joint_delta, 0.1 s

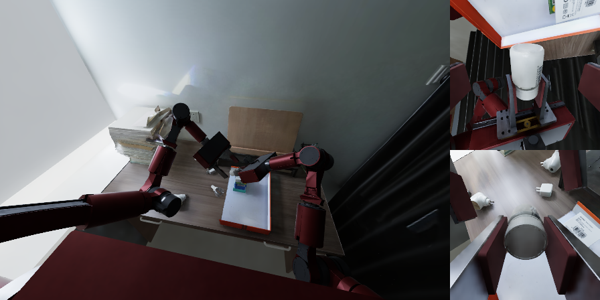R joints 135 -113 -87 -86 22 105 -34, 515 27 207, 26 69 -68, 84 -51 -19, 28. L joints -130 -108 100 -84 -53 115 -118, 528 67 209, -27 -75 -60, 94 -35 0, 92. Torso joints 547. Base. Head 10 42. Camera 94 11 704, 73 13 -67, 18 -98 0

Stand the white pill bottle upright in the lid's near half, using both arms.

R500500500500500500500495 L463510481496476530475500 B500500500
